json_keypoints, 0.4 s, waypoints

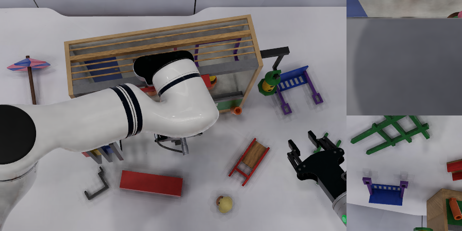R 321 -242 142, 82 28 -50, -38 92 -11, 34. L 349 -3 100, 8 1 -100, 15 -99 0, 12. Camera 156 4 868, 30 0 -96, -1 -100 0
{"right": {"points": [223.4, -276.1, 202.5, 331.8, -267.1, 145.1, 311.2, -217.7, 139.2]}, "left": {"points": [339.6, -4.8, 219.1, 351.5, -18.6, 99.5, 346.8, 12.6, 99.6]}}

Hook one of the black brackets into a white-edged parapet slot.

{"right": {"points": [223.5, -276.0, 202.6, 332.1, -267.4, 145.3, 311.2, -217.3, 139.2]}, "left": {"points": [346.9, -4.8, 220.5, 357.2, -17.5, 100.8, 353.1, 11.0, 100.9]}}
